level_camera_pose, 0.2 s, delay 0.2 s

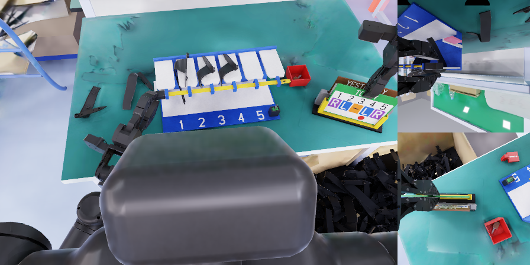R 512 642 503, -4 99 -9, 34 10 93, 4. L -135 633 475, 37 0 93, 0 -100 0, 35. Camera 775, 0 87 50, 100 0 0
R628661376496599491534510593004 L466658369537500593500400500035

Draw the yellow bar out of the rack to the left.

R628661376496599491534510593000 L466658369537500593500400500036
